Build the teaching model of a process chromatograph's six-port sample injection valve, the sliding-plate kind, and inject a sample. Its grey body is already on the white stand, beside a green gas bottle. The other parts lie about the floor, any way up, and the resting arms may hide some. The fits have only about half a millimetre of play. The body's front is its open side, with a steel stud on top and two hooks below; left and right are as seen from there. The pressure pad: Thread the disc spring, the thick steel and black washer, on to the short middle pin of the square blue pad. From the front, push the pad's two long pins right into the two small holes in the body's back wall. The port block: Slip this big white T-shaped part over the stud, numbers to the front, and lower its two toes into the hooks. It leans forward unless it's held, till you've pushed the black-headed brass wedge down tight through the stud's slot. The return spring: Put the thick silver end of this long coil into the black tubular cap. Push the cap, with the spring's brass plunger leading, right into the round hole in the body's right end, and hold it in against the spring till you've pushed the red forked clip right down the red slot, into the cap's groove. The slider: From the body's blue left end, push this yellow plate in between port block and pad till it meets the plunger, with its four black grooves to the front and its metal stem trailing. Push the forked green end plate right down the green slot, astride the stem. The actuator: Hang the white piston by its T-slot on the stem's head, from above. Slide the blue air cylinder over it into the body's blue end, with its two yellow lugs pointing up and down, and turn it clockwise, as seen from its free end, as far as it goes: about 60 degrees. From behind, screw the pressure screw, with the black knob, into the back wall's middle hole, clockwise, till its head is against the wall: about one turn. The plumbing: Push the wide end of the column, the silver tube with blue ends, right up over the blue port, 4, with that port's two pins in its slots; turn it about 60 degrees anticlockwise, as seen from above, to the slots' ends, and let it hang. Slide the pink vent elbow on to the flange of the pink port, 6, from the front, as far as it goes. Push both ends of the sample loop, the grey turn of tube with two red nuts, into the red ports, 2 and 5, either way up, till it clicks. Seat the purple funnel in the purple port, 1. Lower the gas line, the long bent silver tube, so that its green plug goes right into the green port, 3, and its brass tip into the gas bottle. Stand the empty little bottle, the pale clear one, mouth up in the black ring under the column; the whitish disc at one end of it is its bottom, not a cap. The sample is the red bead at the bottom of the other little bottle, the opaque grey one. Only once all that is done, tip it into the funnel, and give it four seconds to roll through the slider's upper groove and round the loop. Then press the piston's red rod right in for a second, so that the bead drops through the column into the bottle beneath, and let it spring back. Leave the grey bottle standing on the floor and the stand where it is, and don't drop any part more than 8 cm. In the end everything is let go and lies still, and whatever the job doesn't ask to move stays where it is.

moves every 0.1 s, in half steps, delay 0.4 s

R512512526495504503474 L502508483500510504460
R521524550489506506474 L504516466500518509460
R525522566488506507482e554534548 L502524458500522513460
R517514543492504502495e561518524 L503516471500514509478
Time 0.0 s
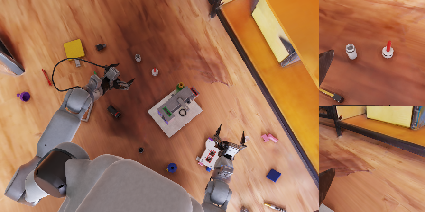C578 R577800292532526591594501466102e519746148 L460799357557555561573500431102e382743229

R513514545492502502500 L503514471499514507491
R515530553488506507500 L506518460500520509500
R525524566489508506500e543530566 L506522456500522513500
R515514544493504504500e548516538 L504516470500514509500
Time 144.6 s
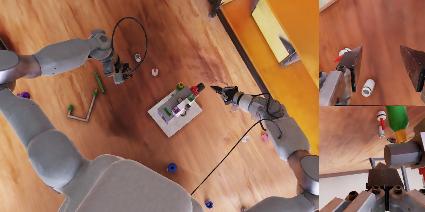C578 R553799337430549552436489424000e604698234 L457810350525596491405523481043e377688312

L441540505520502512500
L441542509524502514500
L449538503518502513500
L452540503520500512500
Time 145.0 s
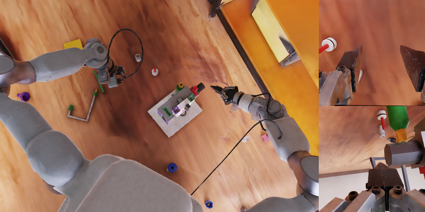C578 R553799337430549552436489424000e604698233 L448817353519598503403520486043e373689309

L445542516526498513500
L455536504517500514500
L459536509518500513500
L450538525526498515500
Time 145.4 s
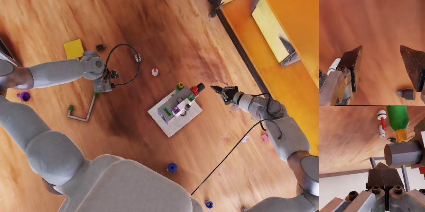C578 R553799337430549552436489424000e604698233 L437824356511597520401513489043e372690307

L455534509517498514500
L454530511517496514500
L446530530526496513500e510536497
L450532516518498513500e506534494
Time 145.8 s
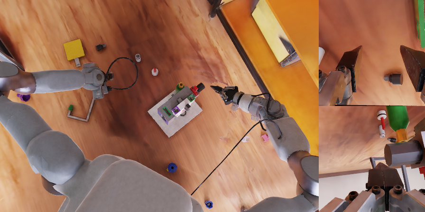C578 R553799337430549552436489424000e604698233 L428831361502593537401506490043e373693307

L445526516516494509500
L441522530523492508500
L433524527522492511500
L430524522517490507500
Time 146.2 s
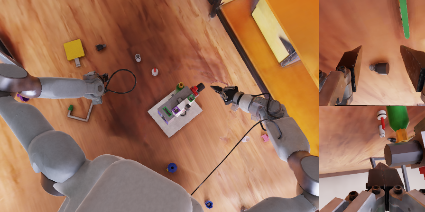C578 R553799337430549552436489424000e604698233 L419837365493586550401498488043e375698307

L428518526515490503500
L425514525514490504500
L451510518510492501500e491522480
L461508512506494499500e488518477
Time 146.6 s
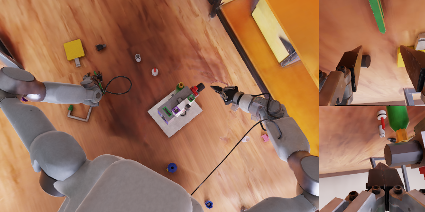C578 R553799337430549552436489424000e604698233 L408841371485577562402496482043e377704307

L460506510506492499500
L458504511504492500500
L469504510504496500500
L475502509504496500500
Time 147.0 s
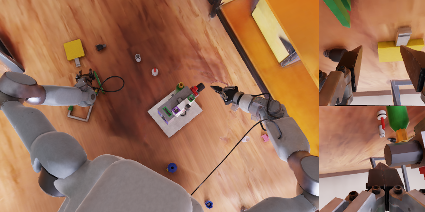C578 R553799337430549552436489424000e604698233 L397843375481572567403497477043e377708304

L477502503
Re500510496 L482502505502496499500e490510482
Re500510496 L482502505e489512481
L477500503503496501500
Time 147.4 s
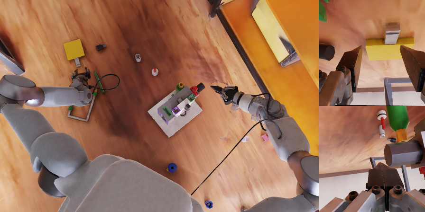C578 R553799337430549552436489424000e604698233 L391844377479570569404498473043e376710302

L480500504504498500500
L487500505
L491500500
hold
